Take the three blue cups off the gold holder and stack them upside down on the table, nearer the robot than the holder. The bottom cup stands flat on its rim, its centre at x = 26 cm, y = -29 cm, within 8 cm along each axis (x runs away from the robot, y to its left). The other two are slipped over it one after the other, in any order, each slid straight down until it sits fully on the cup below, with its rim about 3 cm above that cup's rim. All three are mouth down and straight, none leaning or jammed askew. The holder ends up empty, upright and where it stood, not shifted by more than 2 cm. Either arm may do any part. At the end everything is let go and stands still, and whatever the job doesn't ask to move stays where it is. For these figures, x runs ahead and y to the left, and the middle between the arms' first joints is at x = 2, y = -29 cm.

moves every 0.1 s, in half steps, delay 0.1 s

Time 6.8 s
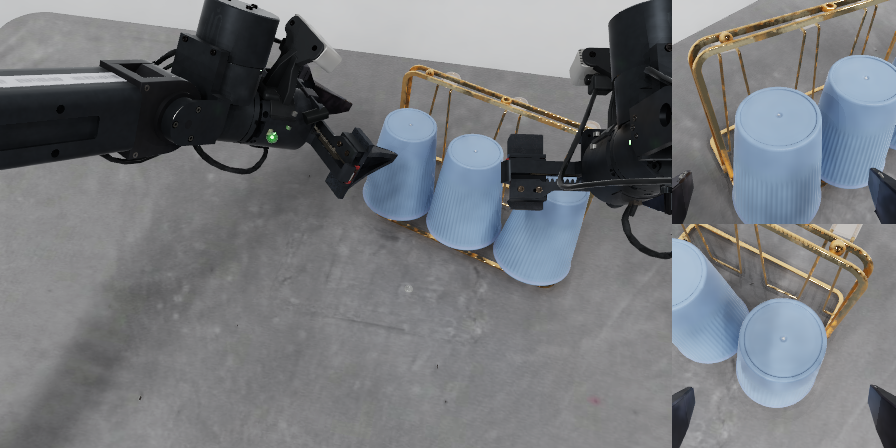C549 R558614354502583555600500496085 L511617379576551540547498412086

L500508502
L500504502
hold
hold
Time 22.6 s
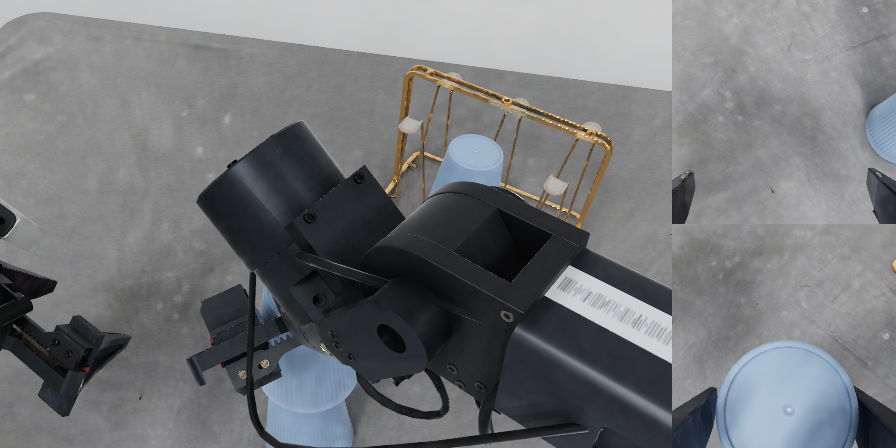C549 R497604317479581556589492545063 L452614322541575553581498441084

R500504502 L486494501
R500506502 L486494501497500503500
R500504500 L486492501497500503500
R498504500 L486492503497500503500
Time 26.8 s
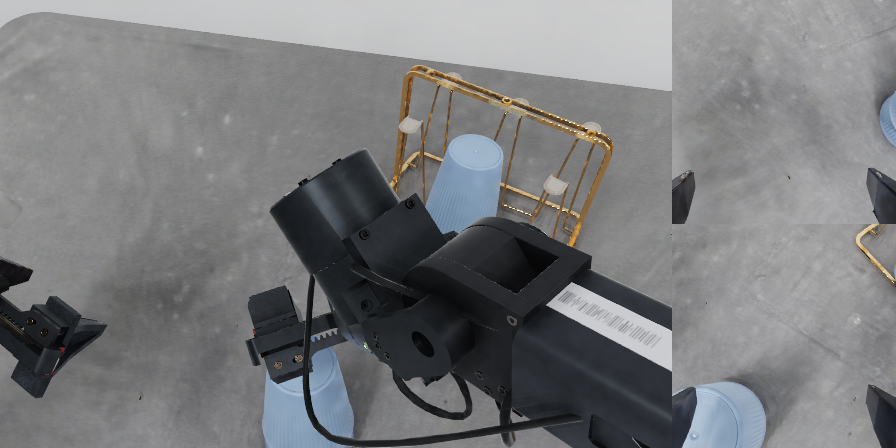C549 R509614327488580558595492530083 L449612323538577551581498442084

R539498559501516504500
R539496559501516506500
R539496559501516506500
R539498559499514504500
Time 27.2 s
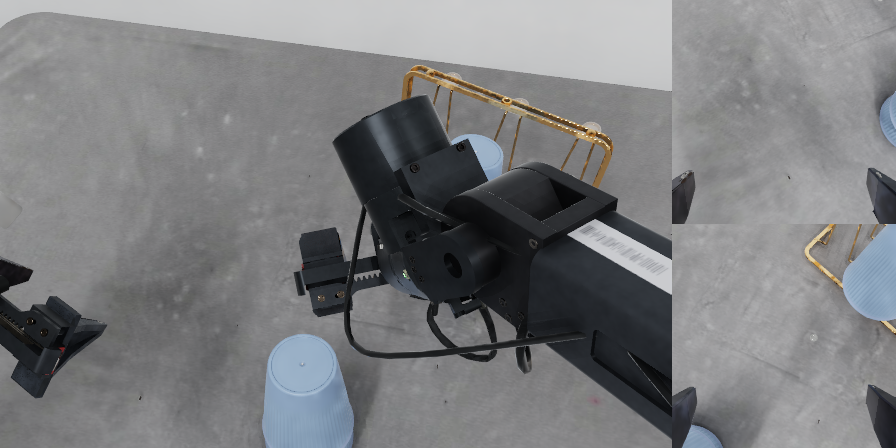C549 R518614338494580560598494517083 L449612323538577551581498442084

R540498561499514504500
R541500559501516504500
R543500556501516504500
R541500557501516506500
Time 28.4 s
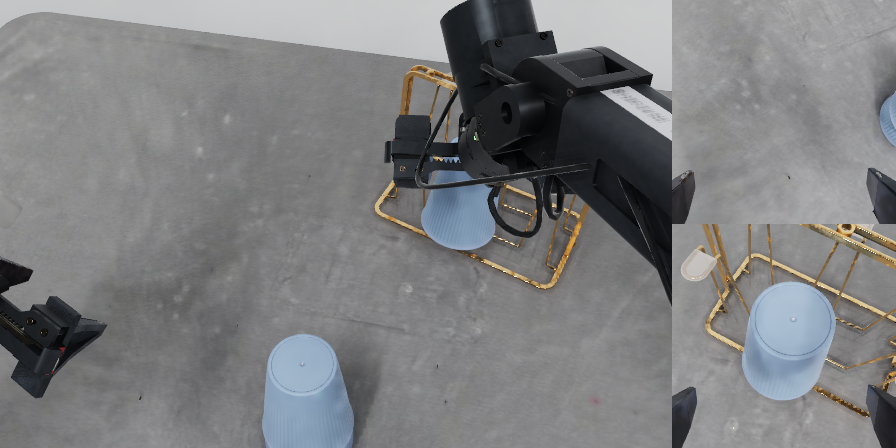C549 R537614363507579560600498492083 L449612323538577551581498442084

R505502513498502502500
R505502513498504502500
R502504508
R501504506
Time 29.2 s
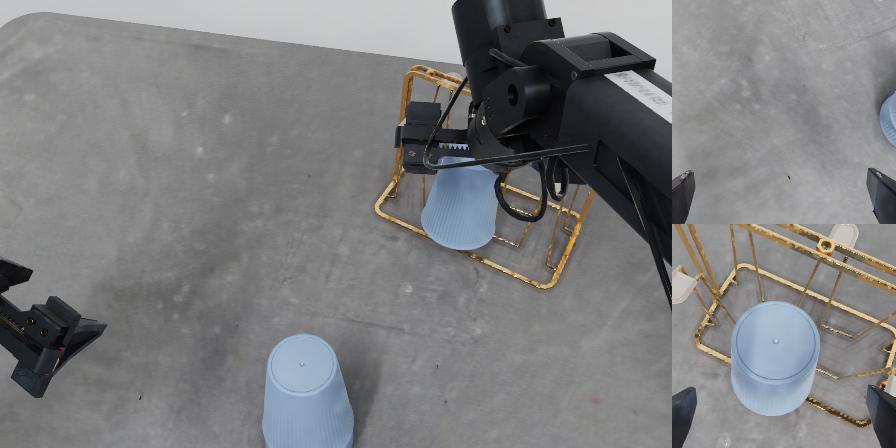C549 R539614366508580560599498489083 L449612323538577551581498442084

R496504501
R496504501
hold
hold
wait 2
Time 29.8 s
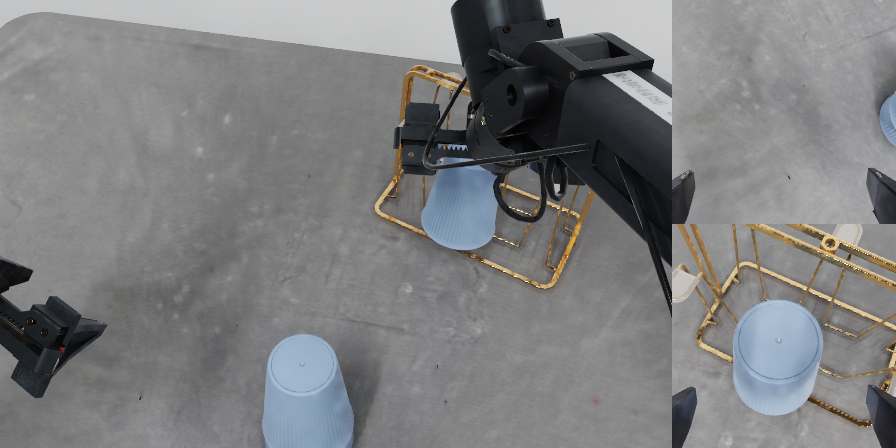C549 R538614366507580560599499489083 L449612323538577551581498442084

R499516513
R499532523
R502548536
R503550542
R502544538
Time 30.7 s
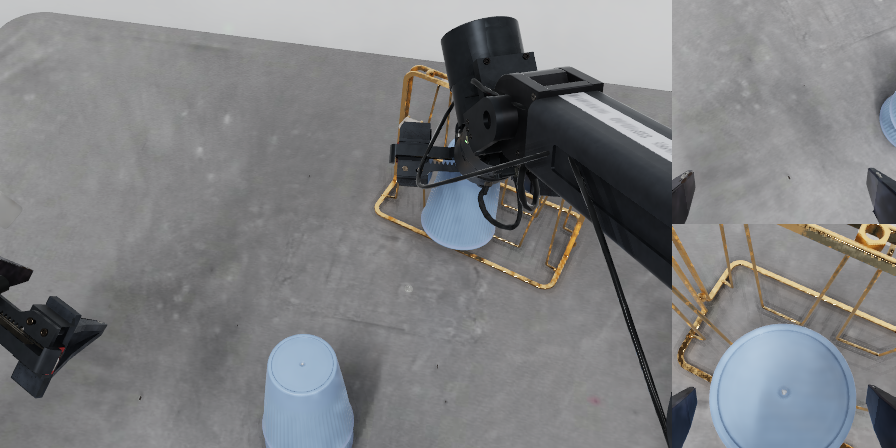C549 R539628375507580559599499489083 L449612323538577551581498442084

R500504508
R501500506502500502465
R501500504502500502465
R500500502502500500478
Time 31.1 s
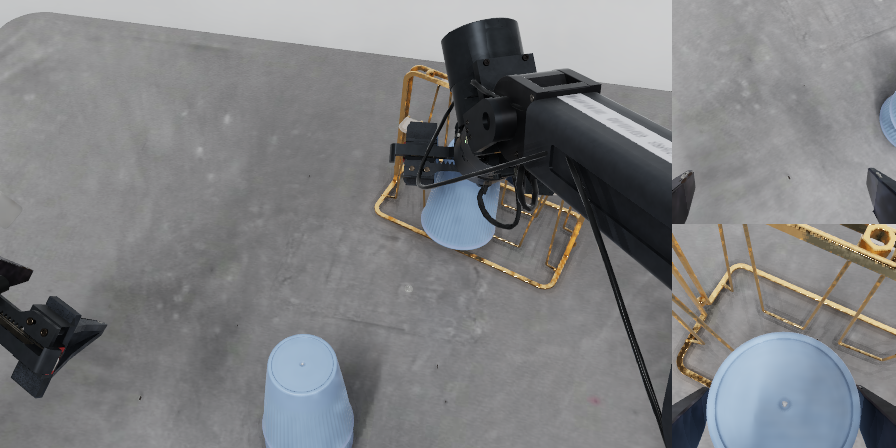C549 R539628376507580559599499489065 L449612323538577551581498442084

R500500502502500500484
R500500502502500500484
R500500502502500500484
R500484500
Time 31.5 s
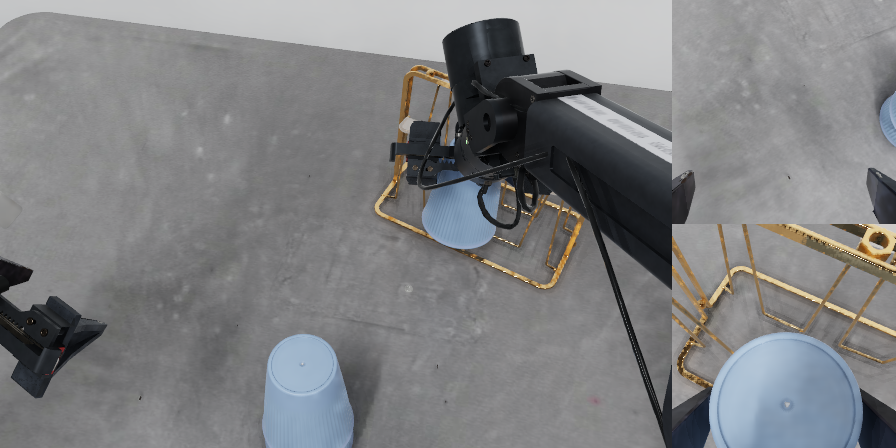C549 R539628376507580560599500489065 L449612323538577551581498442084

R500466498
R499434496
R497410497
R496390493
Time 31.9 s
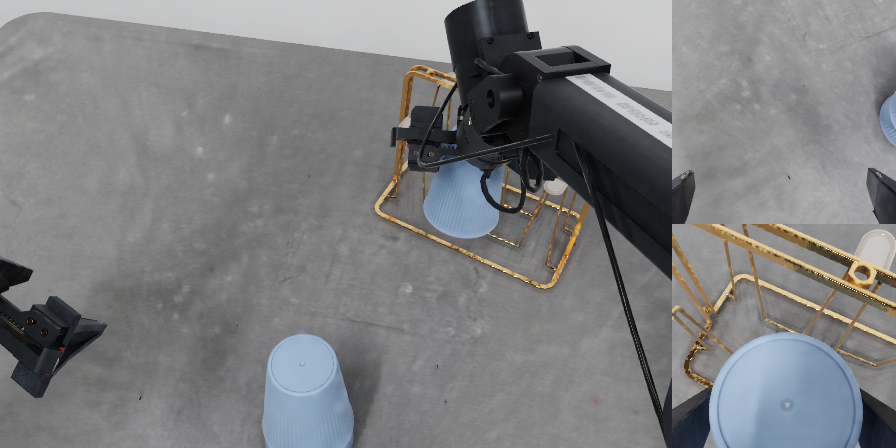C549 R538619377507580560599500489065 L449612323538577551581498442084

R497384488
R482402465498494498490
R467430442495488497490
R454466428495484497490
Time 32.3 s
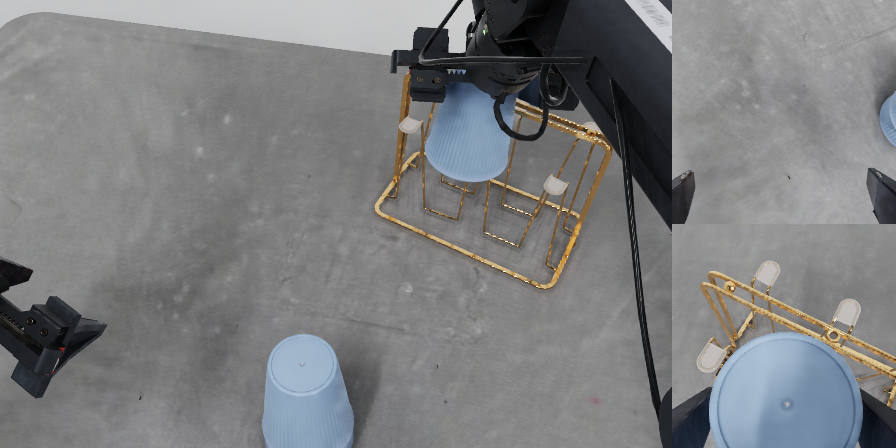C549 R534599370504580560600499495065 L449612323538577551581498442084

R455480432502482498490
R456494438502482500490
R472494465504490499490
R470490466504490501490
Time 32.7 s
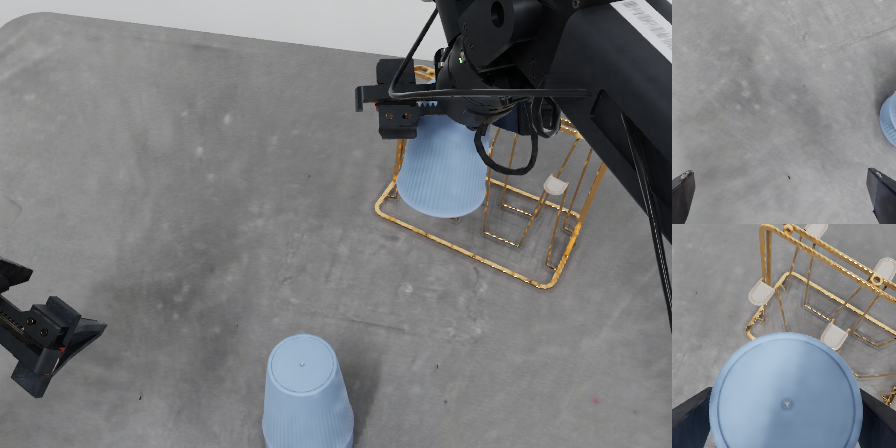C549 R526599359498580560600498505065 L449612323538577551581498442084

R466492454504486501490
R456490440506482501490
R470488466506488501490
R470490466504490501490
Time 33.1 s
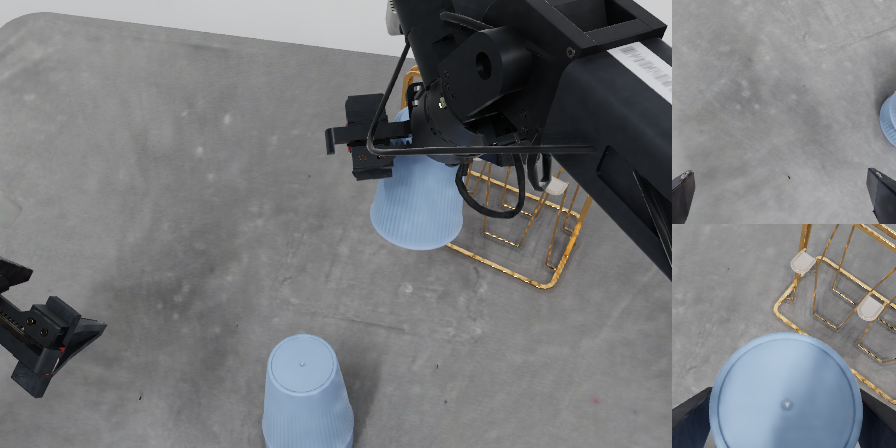C549 R520598351493580560599498514065 L449612323538577551581498442084

R466494454504488499490
R454492438504482501490
R474488465504490501490
R474490465504490501490
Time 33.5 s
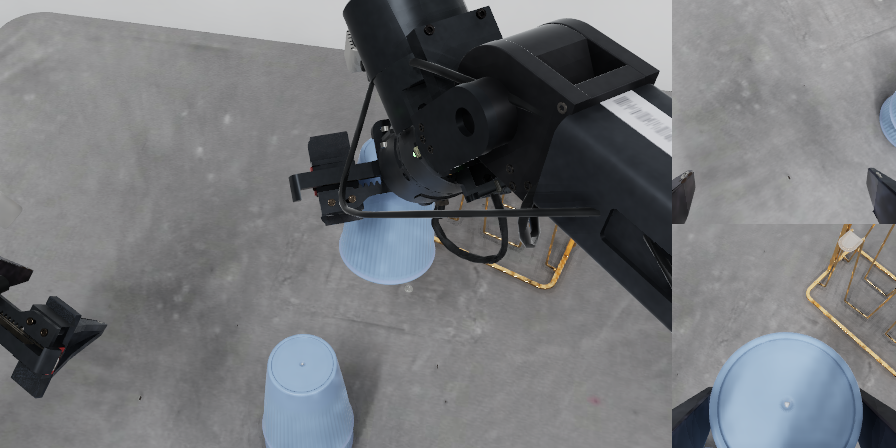C549 R513598342488579559597498523065 L449612323538577551581498442084

R467494452504488499490
R454492440504482501490
R474492465504490501490
R476492466504492501490
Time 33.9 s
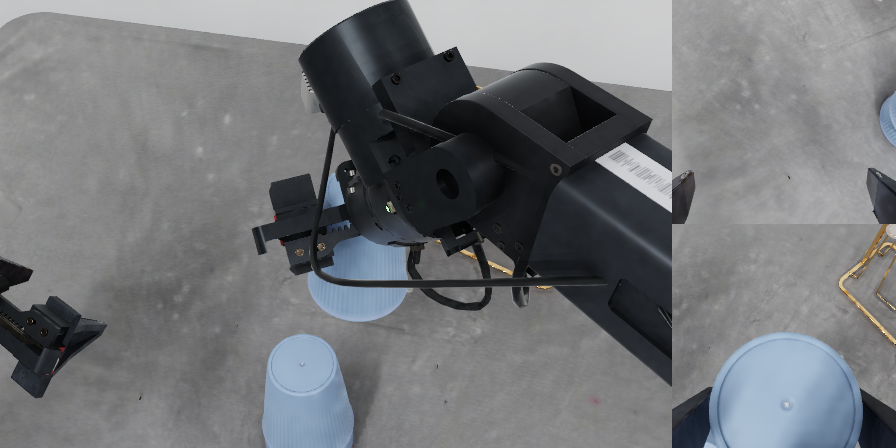C549 R506599332482579558594497533065 L449612323538577551581498442084

R473492459506490501490
R467492454504488501490
R477490468504494501490
R482492475504496501490
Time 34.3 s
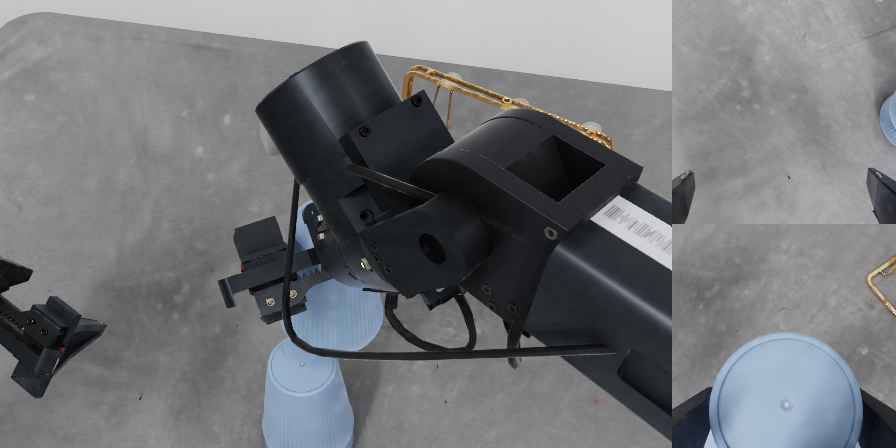C549 R500599324478579558591496540065 L449612323538577551581498442084

R487494478502496502490
R490492482
R491492486502498502490
R493494485
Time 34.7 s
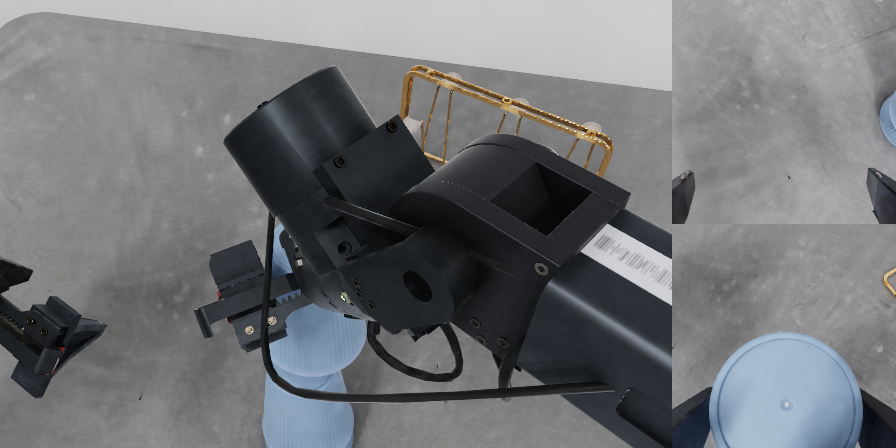C549 R497599321476579557590496543065 L449612323538577551581498442084

R498494492
R500494492502500502490
R498492490
R496492491502498502490
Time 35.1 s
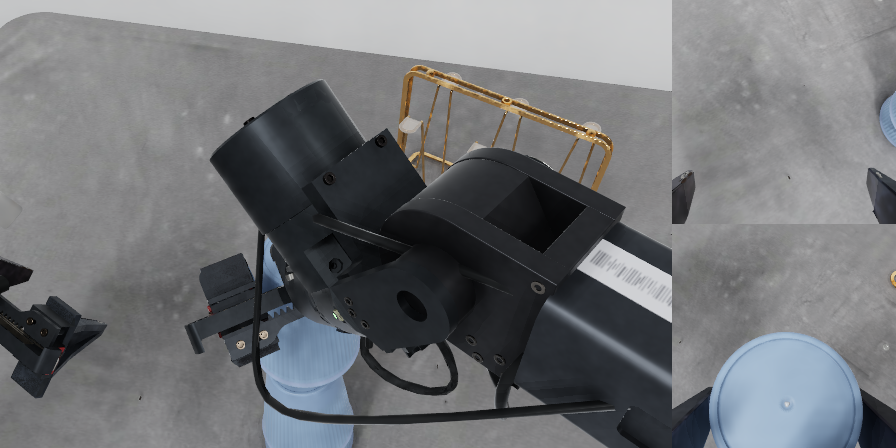C549 R496599319475579557589496544065 L449612323538577551581498442084

R498492492
R499492494
R501494496
R504494499
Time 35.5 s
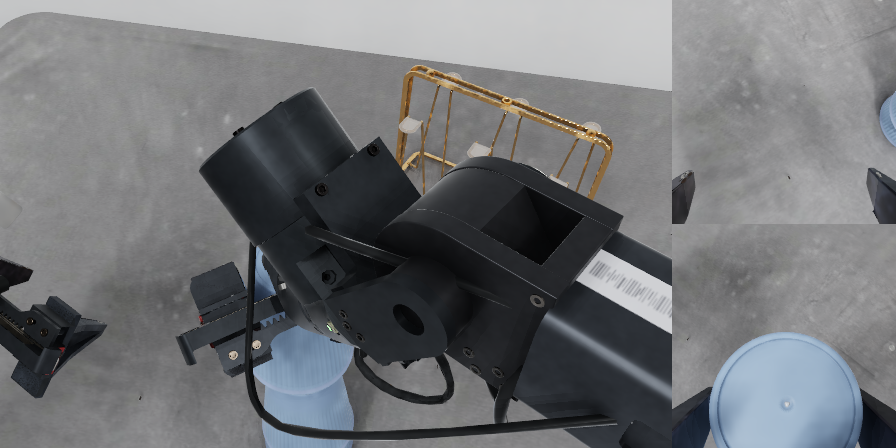C549 R495599318474579556589496546065 L449612323538577551581498442084

R504492499
R504492501
R504492501
R502494500
R500496500
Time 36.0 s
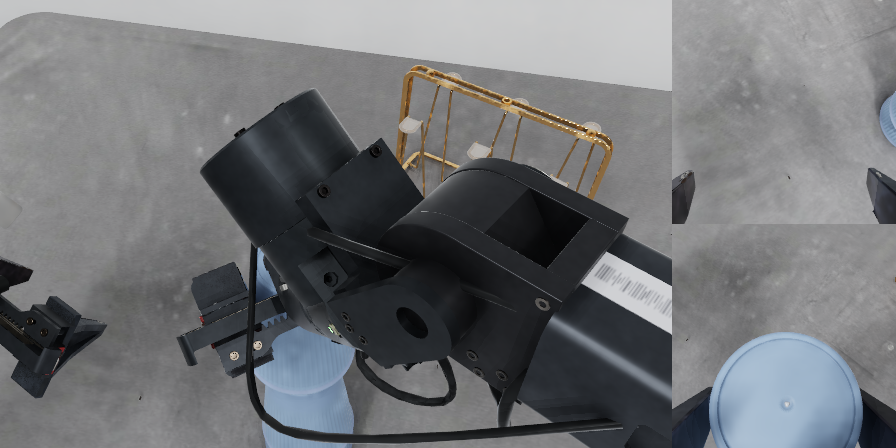C549 R496599318475578557589496545065 L449612323538577551581498442084

hold
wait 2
R500520498
R500540498502500500490
R498558498
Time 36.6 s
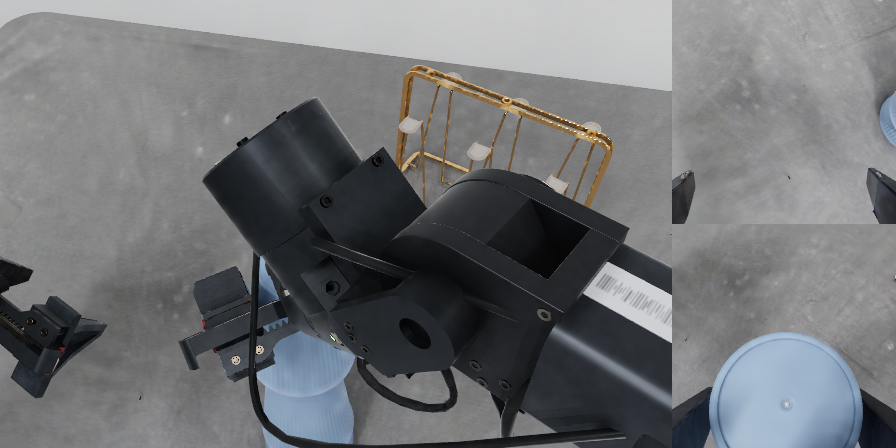C549 R496602317475578557589496545065 L449612323538577551581498442084

R496564501
R497564503
R497562505
R497550505
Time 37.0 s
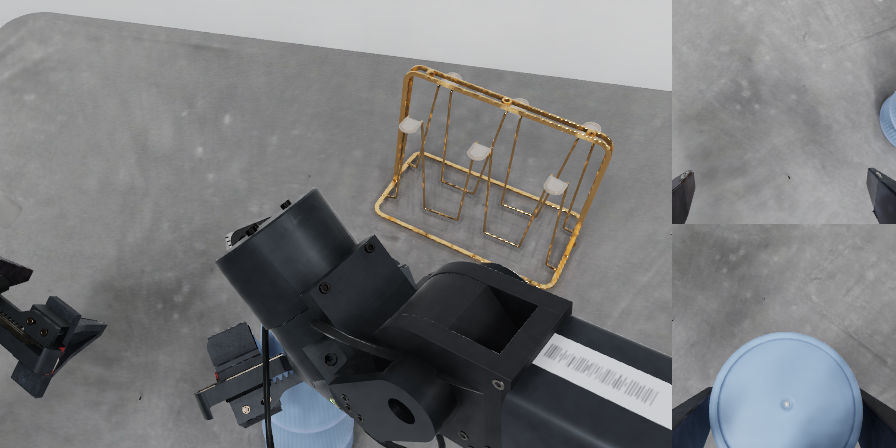C549 R496616316476578557589495545065 L449612323538577551581498442084

R497540505
R497528505
R497520503
R497514503
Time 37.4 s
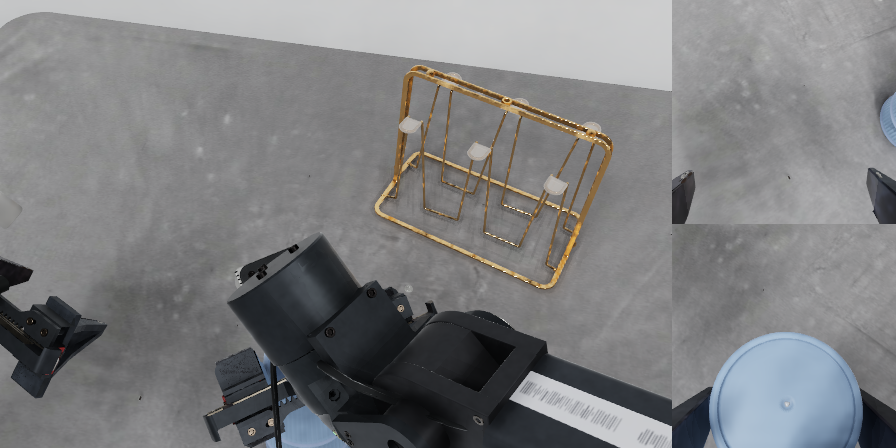C549 R496621317475577558590496544065 L449612323538577551581498442084

R498512502
R498510500500498500520
R498508500500498498520
R498506500500498498514
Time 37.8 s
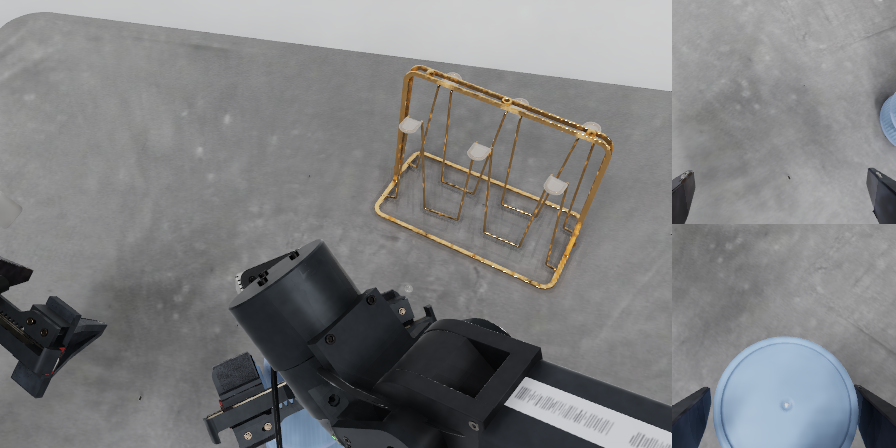C549 R496622317475577559590496544081 L449612323538577551581498442084

R500506500
R500506500
R500504500
hold
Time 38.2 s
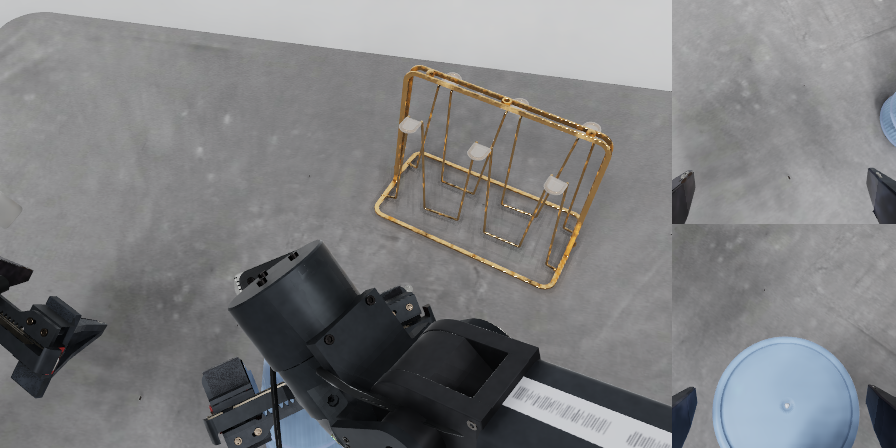C549 R496622317475577558589495545083 L449612323538577551581498442084

R506486489
R509470477
R518442459
R524428452
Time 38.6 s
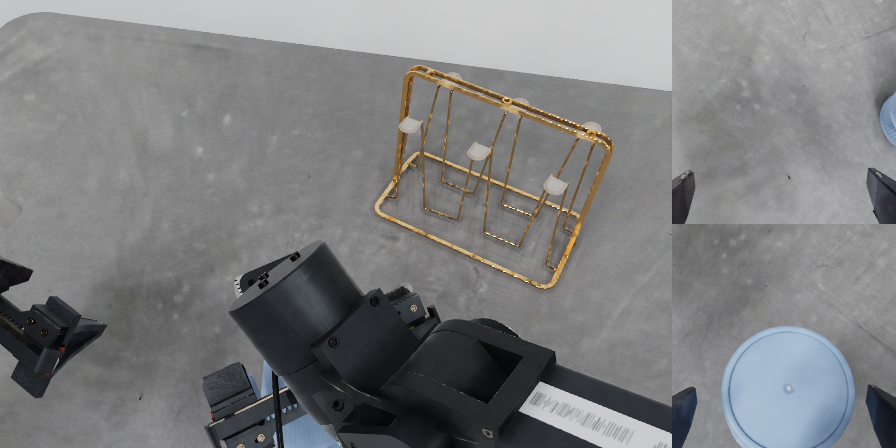C549 R497615312474577558589495546083 L449612323538577551581498442084

R529424447
R529430447
R527444455
R523458464
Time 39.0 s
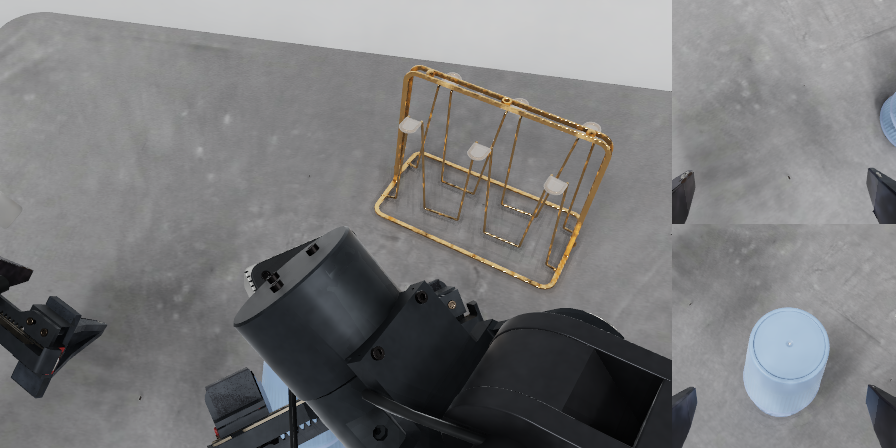C549 R501602303474577558589495546083 L449612323538577551581498442084

R516478480
R510492492
R506498499
R504496499
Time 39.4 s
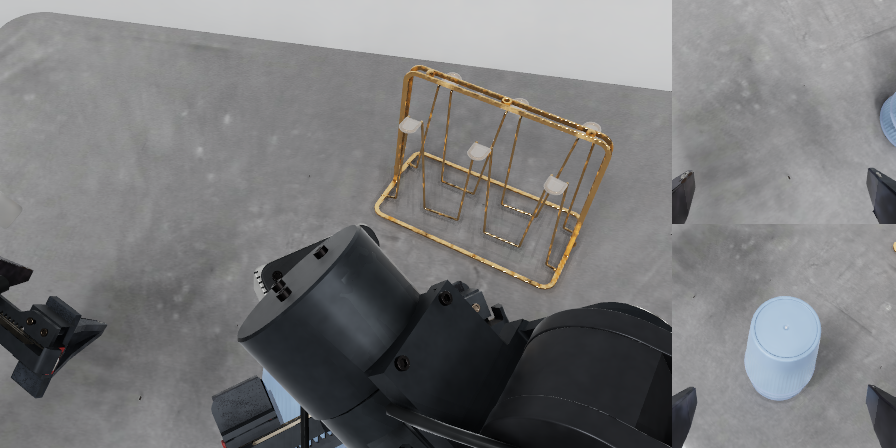C549 R502601302475577558589495546083 L449612323538577551581498442084

R504496499
R504496499
R504498499
hold
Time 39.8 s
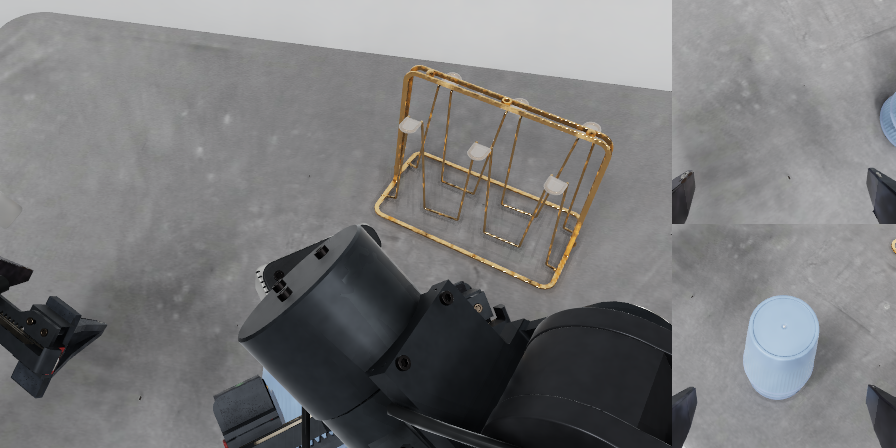C549 R503600302475577558589495545083 L449612323538577551581498442084

hold
hold
hold
hold
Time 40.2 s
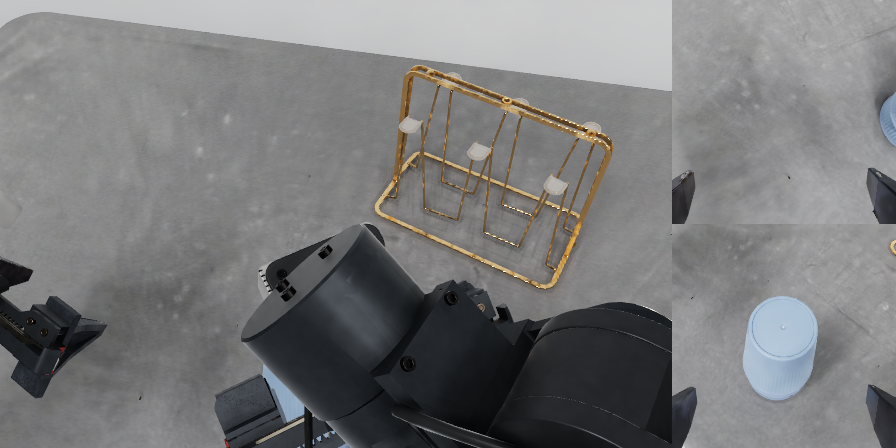C549 R503600302475577558589495545083 L449612323538577551581498442084

hold
hold
hold
hold
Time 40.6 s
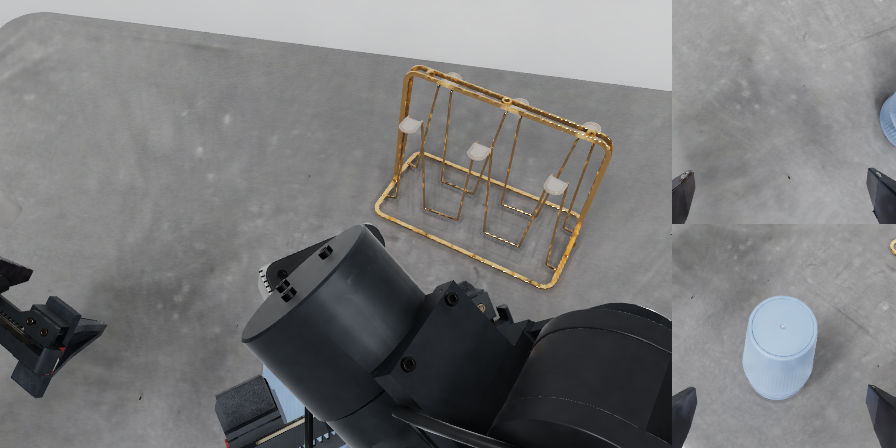C549 R503600302475577558589495545083 L449612323538577551581498442084

hold
hold
hold
hold
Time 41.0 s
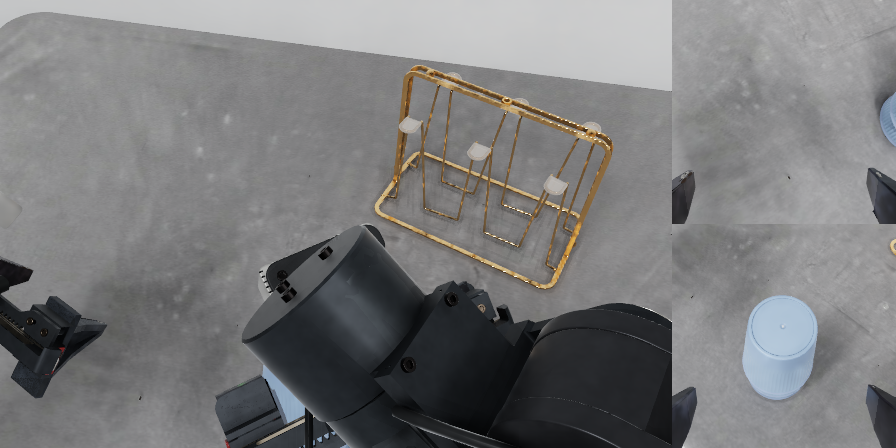C549 R503600302475577558589495545083 L449612323538577551581498442084

done
